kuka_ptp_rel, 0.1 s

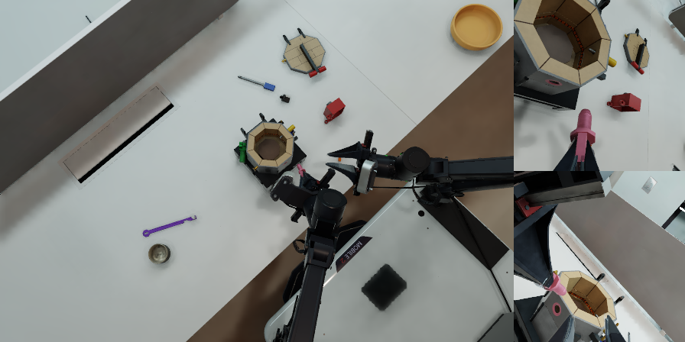R joints 42 51 19 33 3 -37, 265 -87 230, 78 62 -2, 51 -63 59, 24. L joints -58 82 66 -22 -22 -66, 284 -14 209, 68 -42 -60, 9 -77 63, 5. Camera 204 200 1200, 17 -13 -98, -69 -73 -2

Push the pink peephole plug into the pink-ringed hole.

R: PTP_REL {A1 -4.55, A2 -0.99, A3 1.57, A4 -4.17, A5 -5.41, A6 2.83}
R: GRIP(24.7)
L: PTP_REL {A1 -1.21, A2 1.17, A3 -0.30, A4 0.76, A5 -3.42, A6 2.25}
L: GRIP(0.0)
